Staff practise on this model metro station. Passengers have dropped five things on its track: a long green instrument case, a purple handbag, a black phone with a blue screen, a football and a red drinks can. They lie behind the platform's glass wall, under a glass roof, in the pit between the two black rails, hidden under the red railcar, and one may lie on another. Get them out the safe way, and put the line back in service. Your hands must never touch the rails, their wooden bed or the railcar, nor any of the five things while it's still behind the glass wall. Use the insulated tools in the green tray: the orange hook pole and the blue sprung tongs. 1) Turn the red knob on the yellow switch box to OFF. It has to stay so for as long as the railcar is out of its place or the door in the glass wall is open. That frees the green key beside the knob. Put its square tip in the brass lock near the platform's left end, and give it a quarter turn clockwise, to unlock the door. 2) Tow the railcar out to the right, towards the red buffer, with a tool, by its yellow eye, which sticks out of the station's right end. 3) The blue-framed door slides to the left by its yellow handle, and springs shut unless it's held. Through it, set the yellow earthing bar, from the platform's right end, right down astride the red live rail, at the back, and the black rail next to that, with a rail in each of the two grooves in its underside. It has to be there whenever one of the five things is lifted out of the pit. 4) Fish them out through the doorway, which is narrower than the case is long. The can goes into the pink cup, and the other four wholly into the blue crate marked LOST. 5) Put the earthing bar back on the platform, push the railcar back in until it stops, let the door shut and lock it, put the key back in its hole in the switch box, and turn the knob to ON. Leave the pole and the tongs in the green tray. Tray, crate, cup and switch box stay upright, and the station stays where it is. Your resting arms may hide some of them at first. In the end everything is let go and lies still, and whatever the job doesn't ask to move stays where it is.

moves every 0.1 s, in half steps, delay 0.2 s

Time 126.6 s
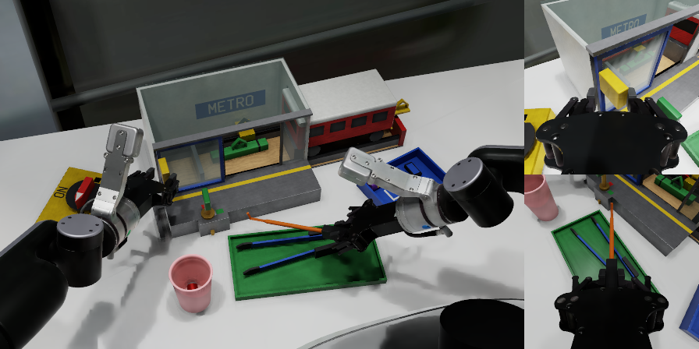C550 R527721403438573529457500410015e639649357 L457713426529543586405500531032e411659299

R455472529492534490490 L498498502
R454474533492534490490 L498498502
R452474541492534490490 L498498502
R451474546490534492490 L498498502
R450478550490534492490 L498498502
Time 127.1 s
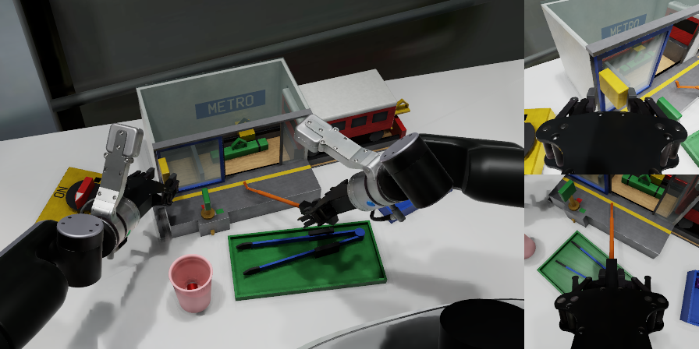C550 R517715410458582540431500428015e623655367 L457713426529543586405500531032e411659299

R451484553490534492490 L498498502
R470492532495520497490 L498498502
R477496530497518497490 L498498502
R477504532493520494490e443480516 L498498502
R471500530493518496490e444474514 L498498502
